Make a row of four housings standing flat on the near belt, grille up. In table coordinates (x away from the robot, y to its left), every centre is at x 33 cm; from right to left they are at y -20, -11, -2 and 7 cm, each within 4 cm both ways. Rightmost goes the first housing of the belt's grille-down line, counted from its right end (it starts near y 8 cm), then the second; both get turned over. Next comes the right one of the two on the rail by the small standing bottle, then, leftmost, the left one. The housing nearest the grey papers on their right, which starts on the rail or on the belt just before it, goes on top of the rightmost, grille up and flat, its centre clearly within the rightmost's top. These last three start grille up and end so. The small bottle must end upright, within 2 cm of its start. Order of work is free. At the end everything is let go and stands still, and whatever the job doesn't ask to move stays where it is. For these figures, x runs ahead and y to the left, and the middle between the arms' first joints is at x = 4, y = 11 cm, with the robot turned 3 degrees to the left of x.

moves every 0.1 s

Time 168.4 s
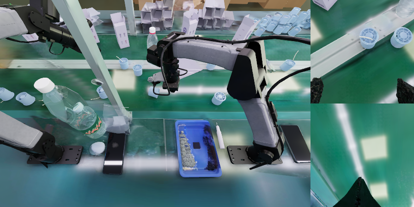C559 R523630343519598499521497598009 L429595381538574555583499444080

R491496500500500507540 L501492502
R475489507505500522540 L501492502
R461481515509500537540 L501493502
R457466520514501550532 L501494501
R454451526518501558512 L501495500
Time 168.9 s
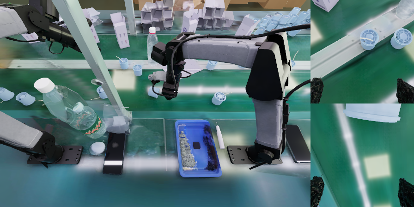C559 R518628342493600502523500597080 L429594381538574555583499444080

R458446529521501561500 L501496500
R457445531523501562500 L501496500
R459450527524500561500 L501498501
R461450525525500560500 L501499500
R467453522524500556500
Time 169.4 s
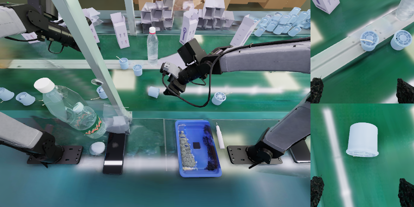C559 R513621344440578519529499596080 L429593381539573556583500444080

R472452519524500553500
R479462514521500545500
R486470509518500538500
R489475508514499528500
R492483507510499520500
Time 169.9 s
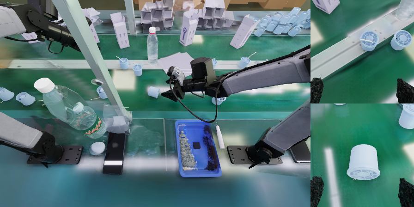C559 R510622344418550528532500595080 L429593381539573556583500444080

R493485508508499514500
R496487506507499510500
R496486506506499509500
R497487506506499508500
R502500501501499503500
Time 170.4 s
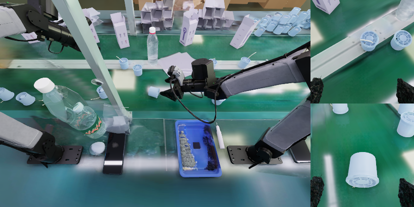C559 R509621345416545529532499595080 L429593381539573557583500444080

R506513496496499498500
R506512496496500498500
R504509496497500499500
R503506498
R502504499
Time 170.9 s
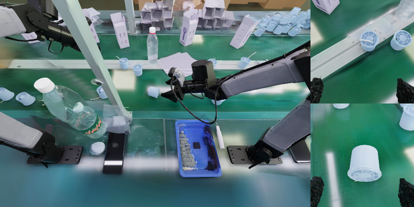C559 R511624344416548528532502595080 L429593381539573556583500444080

R501503500
R501503500
hold
hold
R499496502
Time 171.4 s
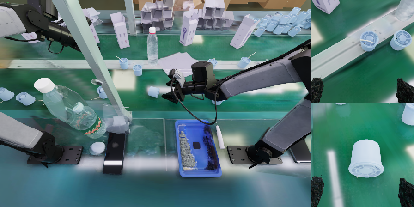C559 R511626343417549527532503595080 L429593381539573556583500444080

R499495502
R498495502
R498496502
R499496502
R499497501
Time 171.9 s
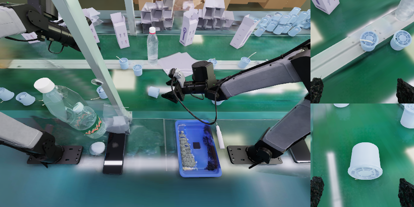C559 R511625343416547527532502595080 L429593381539573556583500444080

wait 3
R497498505501501500500
R494497510503503501500
R483505515503503501500
R472511519504503501500
R467515520503503501500
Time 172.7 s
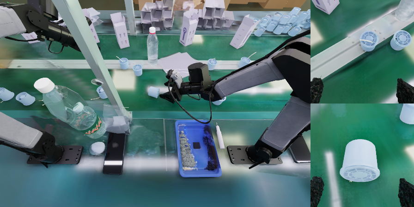C559 R508630346417548528533503594080 L429593381539573556583500444080

R465515516504502501500
R470511513504502501500
R474508513504502501500
R480502511503502501500
R484498509503501501500
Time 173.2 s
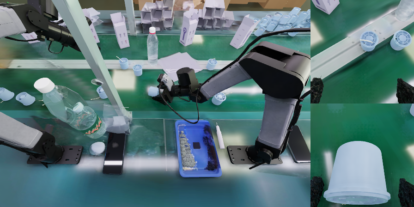C559 R500638349417549527533503594080 L429593381539573556583500444080

R488495507503501501500
R490495506503501501500
R491495505503501501500
R491494504503501501500
R491494504503501501500
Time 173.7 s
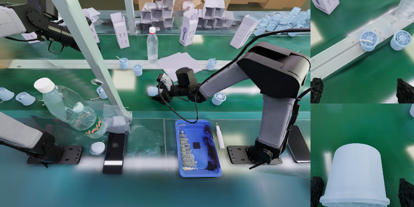C559 R499639350417549528533503594080 L429593381539573556583500444080

R491494504503501501500
R493495504
R497497503
R500499502
hold
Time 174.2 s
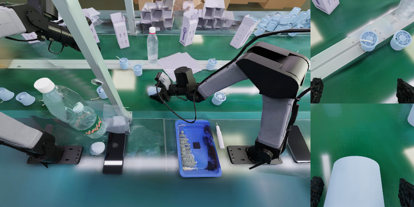C559 R497637351417547529534501594080 L429593381539573556583500444080

hold
hold
hold
R500500500500500500460
R500500500500500500460
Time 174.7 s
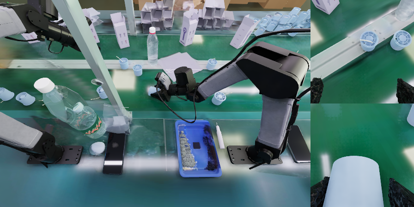C559 R497637351417547530534501594055 L429593381539573556583500444080

R500500500500500500460
R500500500500500500460
R500500500500500500460
R500500500500500500460
R504503496497500496490 L502499502501502499500
R509505492495499493490 L504498504503504499500
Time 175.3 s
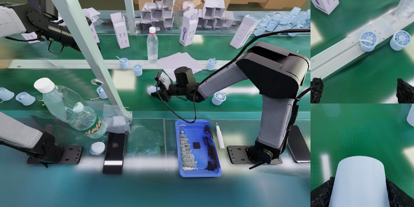C559 R497637351417548530534501594050 L429593381539573556582499443080

R531506484488501480490 L511499513506509498500
R553508476481503467490 L516501521508514497500
R568508471478504458490 L521514530509518496500
R573508469478504453490 L524528538508521495500
R579501471478504452490 L522543537507522495500
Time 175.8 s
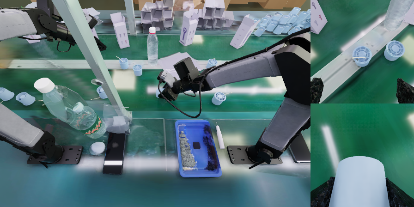C559 R509636346439576522539504592050 L437596388553566554571500430080

R587494469477504450490 L521547534506522495500
R594487466475503449490 L518547528506521495500
R599482463474503449490 L515546525506519494500
R601480459471503448490 L509545519504515495500
R604483455468503447490 L504545515502512496500
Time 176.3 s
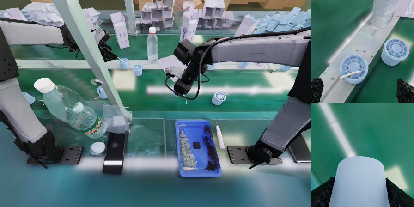C559 R532628344484598508548501588050 L445614396568560541553499415080

R599489456465504447490 L500536511501508497500
R595491456463504447490 L497527509500505498500
R579494465467503454490 L495518507
R565493473472503461490 L494514507
R554495476476502470490 L493515506
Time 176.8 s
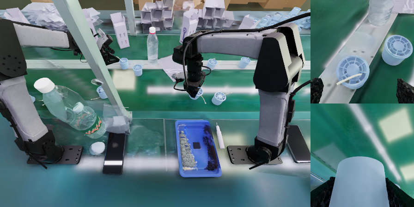C559 R551631341528594481553501585050 L446618397572558539548500412080

R548497477479502476490 L493516505
R544495473481502480490 L492518504
R540493470482502483490 L492518504
R534489470484501486490 L493516503
R531488470484501487490 L496509501
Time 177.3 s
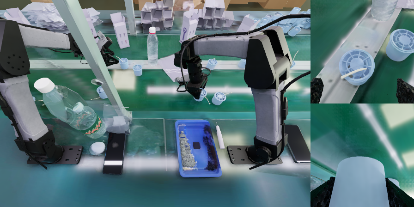C559 R557634341536590475555501583050 L444622398572559538548498412080

R529487471485501487490
R528487472485501488490 L502498500
R521497481490501491490
R515508490495501495490
R510511495497500497490 L501501498
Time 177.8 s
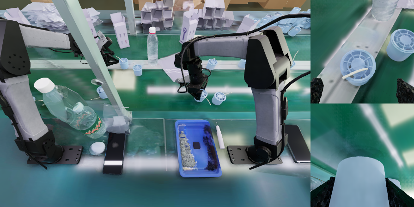C559 R558636341537590475556501583050 L444622399572558538548498412080

R505513499499500498490 L501501498
R507508496498500497490
R511503492496500496490
R513500488494500495490 L500501499
R514498486493500494490 L500501499
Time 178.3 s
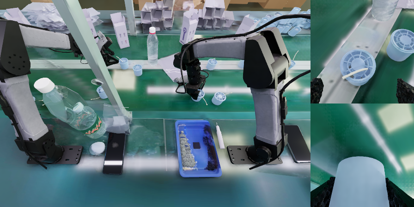C559 R556639344534592479555499583050 L444622399572558538548498412080

R514498486493500494490
R514498487493500494490
R513498487493500495490
R513498487494500495490
R513498487494500495490
R513499487494500495490
R512499487494500495490
R512498487494500495490
R512498488494500495490
R512498487494500495490
R512498487494500495490
R512499488494500495490
R512498488494500495490
R512498488494500495490
R512498488494500495490
R511498488494500495490
R511498488494500495490
R511498488494500495532
R511498488494501496532 L500500500
R515489483491500494526 L500501503501499500500
R513479485491499494500 L500503507503499500500
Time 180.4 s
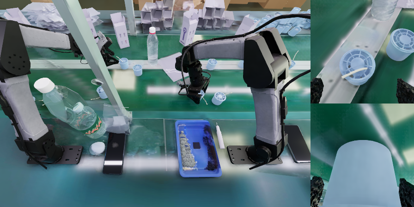C559 R560639340538588474556500583080 L444622399572559538548498412080

R506465501497500501500 L505512511503498500500
R499454518504503508500 L511521516503498500500
R500444538514509518500 L515527517
R505436547521515525500 L520527517502499500500
R514431554526519529500 L521517517503499500500
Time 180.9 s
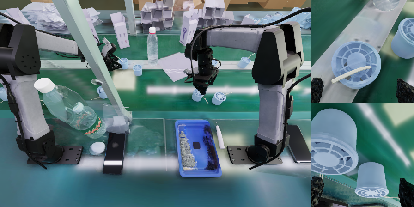C559 R567626348529592474566500575080 L448633400572560535547494412080

R515429565532521531500 L518509518505499500500
R514435581539521531500 L512504516505498501500
R512442594545521530500 L508502514504498501500
R512451606551521528500 L505501512504498501500
R514452614556522526500 L504499511504498501500
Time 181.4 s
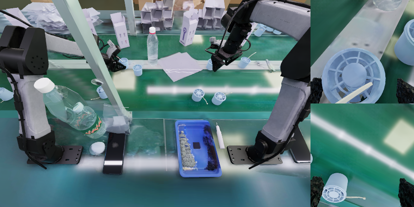C559 R583613373500600504588498547080 L451636402573559535547495412080

R511462609556521523500 L504499510504498501500
R509471600554520520500 L503498510504498501500
R501486581546516516500 L504498510504498501500
R496492569541513513500 L503498510504498501500
R491487553534508510500 L503498508503498501500
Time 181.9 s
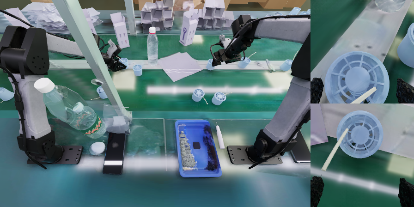C559 R591627390495594534597497522080 L452636403572559536547497412080

R489481543528505508500 L502499505
R489467541526502507500 L500499504
R489460540524500506500 L499500502
R489457537522499505500
R489458534521499505500
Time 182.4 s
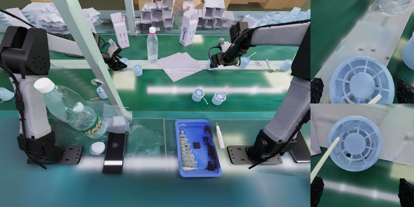C559 R591630393495591540598498518080 L452636405571559538549498413080

R490465522514498504500
R491472511508498504500
R491473510508498503500
R491473511508498503500
R491471514510498503500
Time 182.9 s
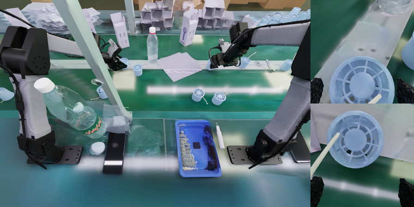C559 R591631392495592539598498518080 L452636405571559538549498413080

R492471516511498504500
R491470517511498504500
R491470517511498504500
R492472516511499503500
R495478515509499502500
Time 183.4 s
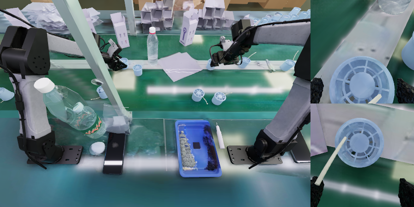C559 R590627392492590542598500518080 L452636405571559538549498413080

R496484515508500501500
R498491512505500501500
R499496508503500500500
R499499504
R500501502
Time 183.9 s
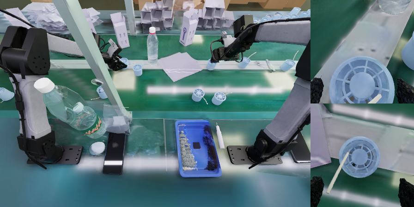C559 R589623396491588547598500518080 L452636405571559538549498413080

R500502500
R500503500
R500503500
R500503500
R500503499
R500504499
R500504499
R500504499
R500504499 L500500499500500500460
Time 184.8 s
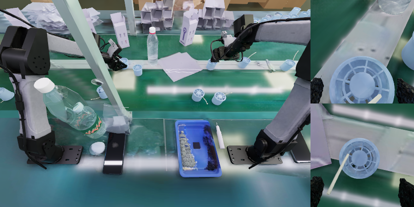C559 R589623396491588548598500518080 L452636405571559538549498413070

R500504499 L500500499500500500460
R500504499 L500500499500500500460
R500503499 L500500499500500500460
R500503499 L500501499500500500460
R501503499 L500501499500500500460
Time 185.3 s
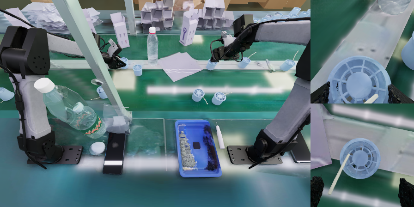C559 R589623396491588548598500518080 L452636405571559538548498413050

R500504502500500500500 L500496498
R499504506501500500500 L500491496499500500490
R497512512 L506478478501503500490
R496518517502500501500 L513464460503506499490
R495523518 L520461436503509499490
R496525516501500501500 L529457426505512498490
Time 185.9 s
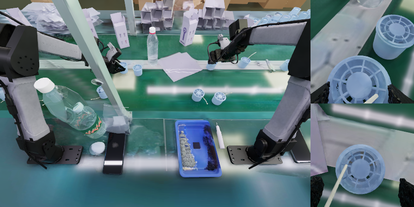C559 R588629399491588547598500519080 L454633389572561533545494411050

R497521515 L531465426508515498490
R498517514501501500500 L529475431509516497490
R499511511 L522489452509513497490
R499507508 L517498469509510496490
R499503505 L512501486508507496490
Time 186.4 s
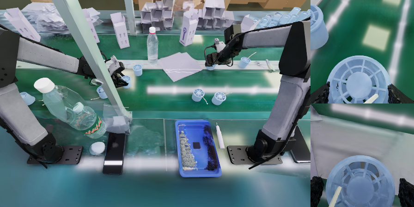C559 R587636402491588547598500519080 L462635364575562522532494406050

R500502504 L509502494508505496490
R500502503 L508500499507504497490
R500503502 L508502498504504497490
R500503502 L507501498503504498490
R500503502 L507500498503504498490
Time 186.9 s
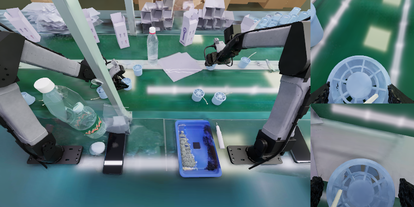C559 R587635403491588547598500519080 L462637364576561523531496405050

R501502502 L507498498503503498490
L507498497502503498490
L507498497502503498490
L507498497502503498490
L505498498501503498490
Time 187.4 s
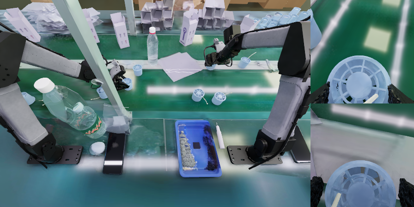C559 R587636403491588547598500518080 L463637363577560522530497405050

L503498499
L501498500
L501498501
L500498501
L500499502
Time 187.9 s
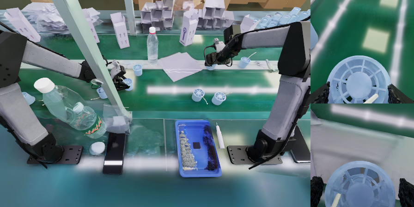C559 R587636403491588547598500518080 L464637362578559521528497404050

L500499502
L500499502
L500499502
L500499502
L500499502
L500499502
R500500499499500500460 L500499502501500500531
R500500499499500500460 L500498502501500500531
R500501499499500500460 L500498502501500500526
R500502497499499500460 L500499501
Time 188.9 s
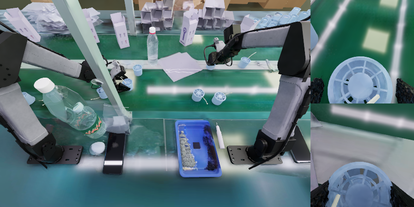C559 R587636404491587548598500518050 L464636363578559521528498404079

R500502497499500500460
R500501498499500500460
R500501498
R500499492497500500490 L497499496497500501500
R501497488494500500490 L495499491495500502500
R500478479496500500490 L490487486493501503500
R499459471499501500490 L485475481491501503500
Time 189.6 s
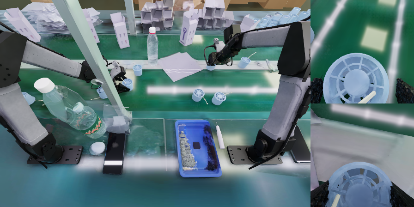C559 R587636403491588546598500518050 L464637361577560519527496404079

R497449450 L478454486493496504500
R495443433 L472439494495491505500
R493453419 L465437496495485508500
R493467414500502500490 L461444494494481511500
R495483410498503500490 L452458493492479512500
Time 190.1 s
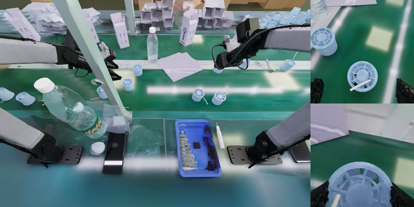C559 R585618376491587548598500518050 L456612361573563527536498407079

R497491410497503499490 L444468495492478512500
R497496416499503500490 L435482500492479511500
R497499423501502500490 L432491500492480511500
R496508440503501500490 L432498501492483509500
R496515455503500500490 L433500501493485508500
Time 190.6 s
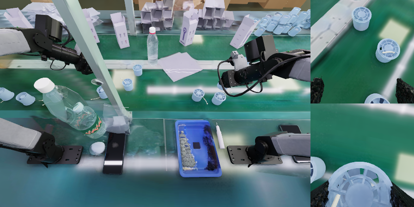C559 R582617347490587548598500519050 L432605365559571539558497418079

R500520471500500500490 L440499502495488507500
R503519483499501499490 L447501502495490506500
R502509495 L462503501496493505500
R501502500504501501490 L472506500496494504500
R500499501504501501490 L484507496495496503500
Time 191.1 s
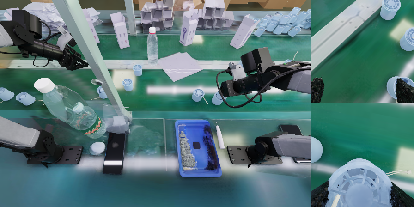C559 R582623340492589545598500518050 L416604369552572546566500425079

R500500500504501501490 L490506495495497503500
R500503500504501501490 L492506495496498502500
R500507500504500500490 L492506494496498502500
R500506500503500500490 L492506494496498502500
R499503502504500500490 L493506494495497502500
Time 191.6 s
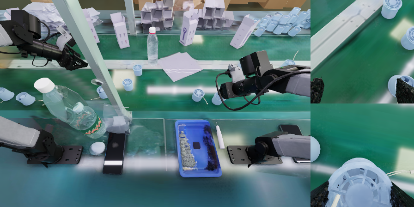C559 R582625340492589546598500518050 L415604369551573545567500425079

R499502502503500501490 L494505495496498502500
L496504496497498502500
L497502498
L498501499
hold
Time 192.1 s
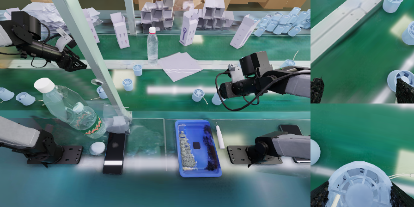C559 R582625341491588547598500518050 L414605368549575544568498427079

R500501498
R500501497
R500501497
R500501497
R500501497
R500501498
R500501498
R500501498
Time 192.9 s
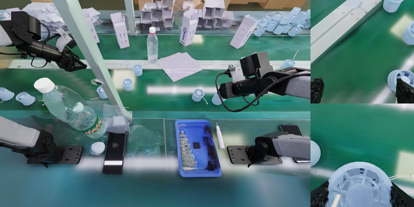C559 R582625341491587549598500518050 L414605368549576544568498427079

R500501498499500499531
R500501498499500499531
R504501488495500498526
R508501479490501496500
R508479478491501497500
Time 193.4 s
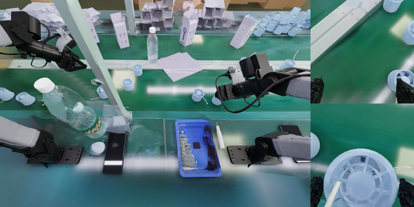C559 R583626337492590543598500518080 L414605368549576544568498427079

R506455483495502497500
R487422511512499502500
R470405533526495506500
R449425538528491508500
R436447538526489508500
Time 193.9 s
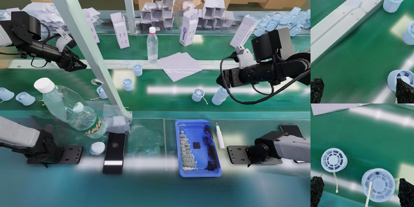C559 R572602341483580557596501527080 L414605368549576544568498427079

R426470540523489508500
R421479546521490509500
R420482551521492510500
R418481552521493512500
R416481553521494513500
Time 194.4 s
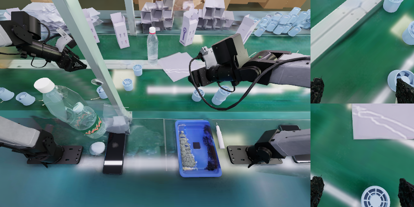C559 R543608350470573561589500545080 L414605368549576544568498427079

R415483552521494513500
R416485552520494513500
R416487551519494513500
R417488550519493513500
R416490549519492513500
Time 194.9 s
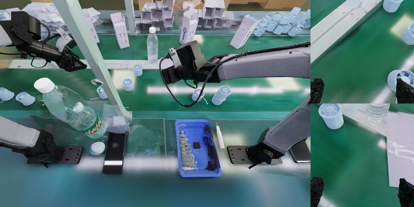C559 R513615364458563565584501554080 L414605368549576544568498427079

R417493547519490513500
R416495546519489513500
R426499541518488513500
R434502535517488513500
R457505525512490509500
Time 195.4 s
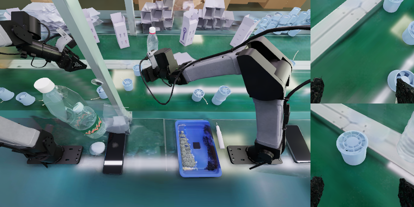C559 R489625377446551567578501562080 L414605368549576544568498427079

R473507518508493505500
R483497512507495504500
R486489512508496505500
R487486512508497505500
R488487512507497505500
